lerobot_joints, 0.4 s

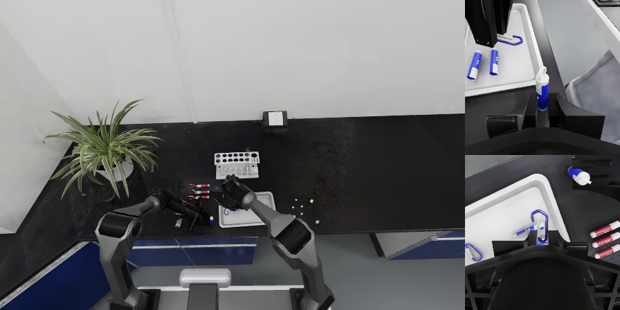R joints 40 117 -92 1 60 59, 344 -13 88, 16 13 -98, 33 93 17, 13. L joints -11 117 -61 -60 62 -52, 295 71 44, -17 -75 -65, -98 16 6, 12. Camera -56 -58 921, 63 2 -77, 0 -100 -3
{"right_j1.pos": 39.7, "right_j2.pos": 116.8, "right_j3.pos": -92.1, "right_j4.pos": 1.3, "right_j5.pos": 59.6, "right_j6.pos": 58.5, "right_grip.pos": 15, "left_j1.pos": -10.8, "left_j2.pos": 117.1, "left_j3.pos": -61.4, "left_j4.pos": -60.5, "left_j5.pos": 61.7, "left_j6.pos": -52.0, "left_grip.pos": 14}

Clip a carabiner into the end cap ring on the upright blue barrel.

{"right_j1.pos": 44.3, "right_j2.pos": 114.5, "right_j3.pos": -94.6, "right_j4.pos": 2.2, "right_j5.pos": 58.0, "right_j6.pos": 73.1, "right_grip.pos": 0, "left_j1.pos": -10.8, "left_j2.pos": 117.1, "left_j3.pos": -61.4, "left_j4.pos": -60.5, "left_j5.pos": 61.7, "left_j6.pos": -52.0, "left_grip.pos": 0}
